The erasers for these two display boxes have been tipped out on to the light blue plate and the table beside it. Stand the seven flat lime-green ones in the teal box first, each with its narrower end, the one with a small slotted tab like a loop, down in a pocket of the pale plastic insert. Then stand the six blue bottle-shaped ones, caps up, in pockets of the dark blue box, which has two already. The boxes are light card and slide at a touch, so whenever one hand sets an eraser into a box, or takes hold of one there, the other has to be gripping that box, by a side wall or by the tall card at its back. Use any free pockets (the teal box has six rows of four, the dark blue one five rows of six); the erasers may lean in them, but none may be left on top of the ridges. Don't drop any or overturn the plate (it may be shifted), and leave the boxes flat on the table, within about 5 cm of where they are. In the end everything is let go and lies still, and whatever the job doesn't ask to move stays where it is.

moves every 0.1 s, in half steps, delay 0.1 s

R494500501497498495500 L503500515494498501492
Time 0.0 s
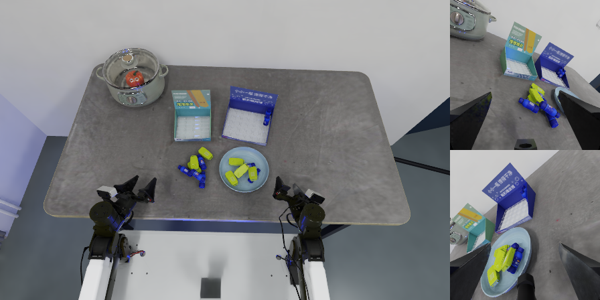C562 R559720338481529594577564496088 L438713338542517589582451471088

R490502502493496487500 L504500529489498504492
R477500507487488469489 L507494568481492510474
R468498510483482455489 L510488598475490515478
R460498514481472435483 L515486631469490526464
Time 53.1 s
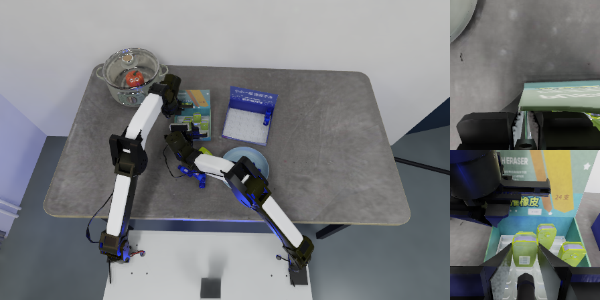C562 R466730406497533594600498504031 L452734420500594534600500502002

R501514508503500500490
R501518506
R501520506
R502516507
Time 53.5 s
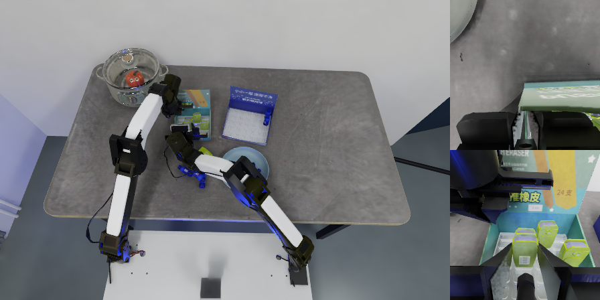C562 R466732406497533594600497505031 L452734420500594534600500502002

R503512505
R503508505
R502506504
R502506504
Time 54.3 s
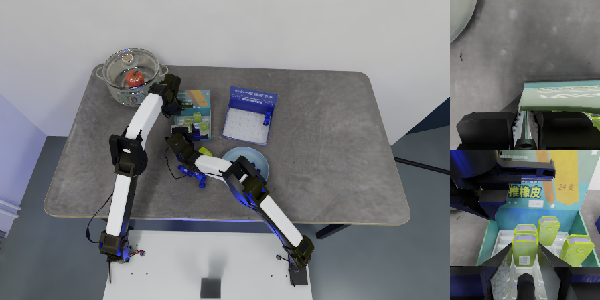C562 R466734406497532595600497504031 L452734420500594534600499502002

hold
hold
R502500501500500500514
R502500501500500500507
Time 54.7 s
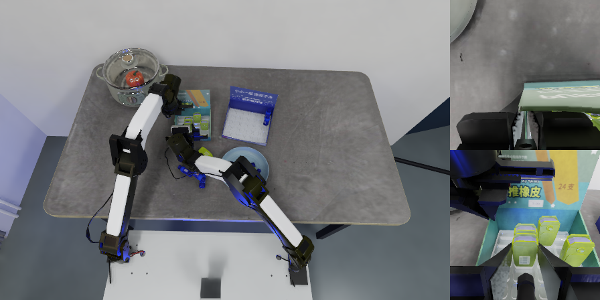C562 R466735407497532595600498504032 L452734420500594534600499502002

hold
hold
hold
hold
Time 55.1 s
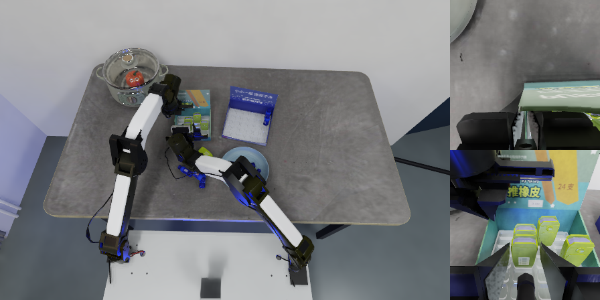C562 R466735407497532595600498504038 L452734420500594534600499502002

hold
R500498500500500500507
R500496500500500500507
R502486488500500500505
R501476477
R508460452496500499500
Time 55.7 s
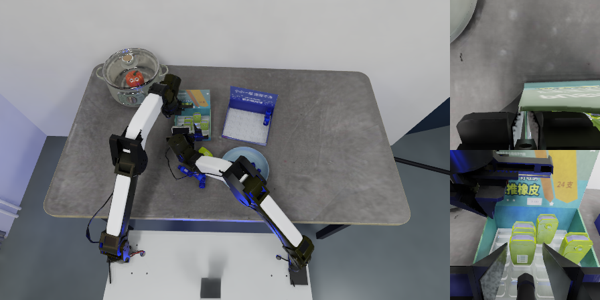C562 R467735406497533594600497505044 L452734420500594534600499502002

R514448429493500499500
R544456412478500492500
R570470408465500487500
R605486412444502480500
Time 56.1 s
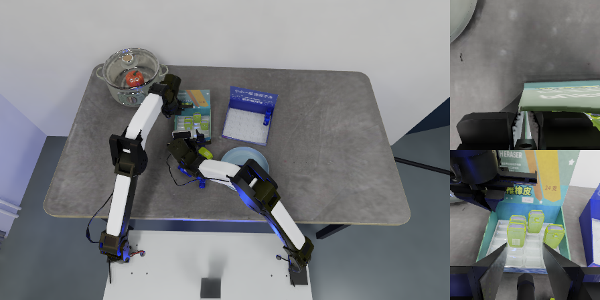C562 R472727393497542591600493507044 L452734420500594534600499502002

R622496416430504479500
R639508417418514477500
R642514412412520475500
R641514406410528478500
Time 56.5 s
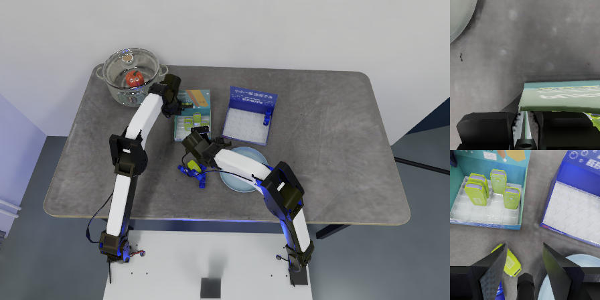C562 R494726379508576565598483508044 L452734420500594534600499502002

R642512402408534480500
R630510410417536484500
R618514415422536485500
R581506435444528490500
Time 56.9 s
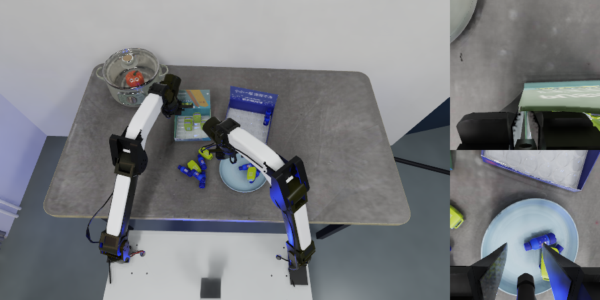C562 R518728365524596514597475499044 L452734420500594534600499502002

R556500453462520493500
R524496471481510495500
R511494486493506497500
R505494491
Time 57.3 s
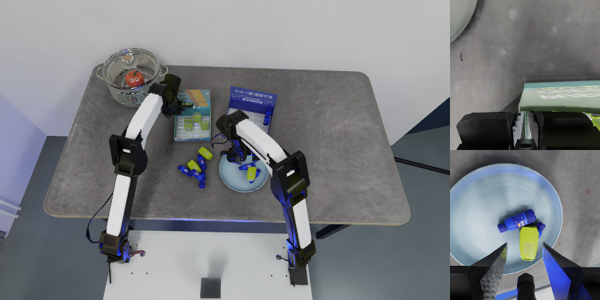C562 R527729359528596491596472494044 L452734420500594534600499502002

R503494493
R505494494
R505494494
R505494494
R505494494
R505494494
R505494494
R503494497
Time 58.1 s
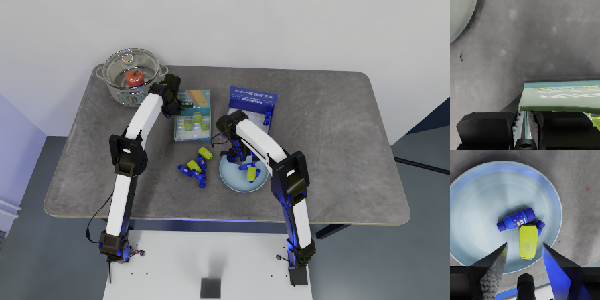C562 R527729358528595489595471493044 L452734420500594534600499502002

R501496498
R501496498
R500496500
R500496500
R500496500
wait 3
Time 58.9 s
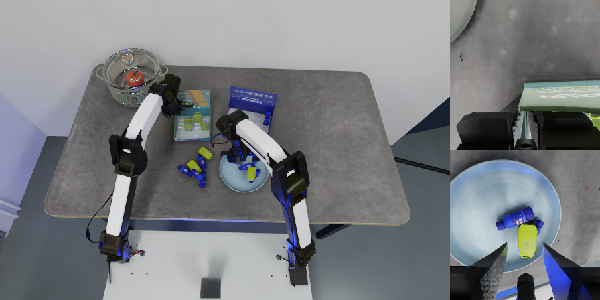C562 R527729358528595489595471493044 L452734420500594534600499502002

hold
R505508497487504503500
R509516495474510507500
R516536487457516514500
R519548480448520517500
